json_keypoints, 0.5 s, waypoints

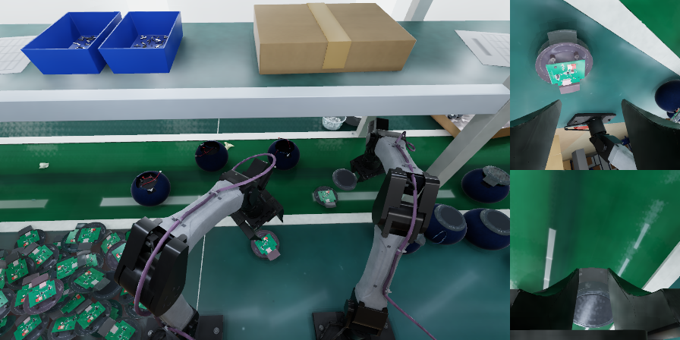R 469 -362 80, 27 -26 -93, -93 -31 -18, 38. L 250 -11 114, 13 -29 -95, 55 -78 31, 81. Camera -83 44 799, 63 -2 -77, -3 -100 0
{"right": {"points": [437.1, -330.0, 190.8, 496.0, -352.7, 84.9, 442.3, -370.6, 74.4]}, "left": {"points": [234.7, 24.0, 227.8, 277.7, -50.1, 130.0, 222.7, 27.8, 98.4]}}

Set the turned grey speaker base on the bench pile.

{"right": {"points": [417.7, -274.5, 230.1, 483.9, -272.9, 127.8, 445.9, -284.2, 112.0]}, "left": {"points": [248.5, 47.7, 248.3, 287.7, -51.7, 173.8, 231.5, 15.6, 123.3]}}
